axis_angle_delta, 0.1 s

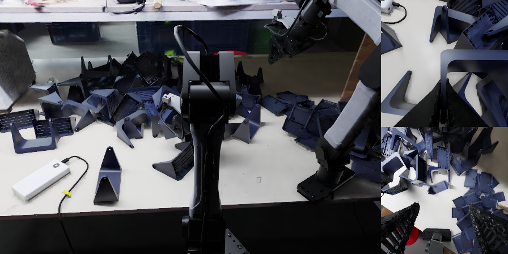R 280 -270 316, 46 2 -89, 2 -100 -1, 94. L 392 69 100, 56 29 -77, 56 -83 10, 9. Camera -252 432 616, 69 -46 -57, -55 -83 0

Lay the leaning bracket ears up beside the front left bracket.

right position: 0.0 0.0 0.0
left position: -0.1 2.6 4.4; rotation: 0.64 0.34 -0.69 14.3; gripper: 0.0
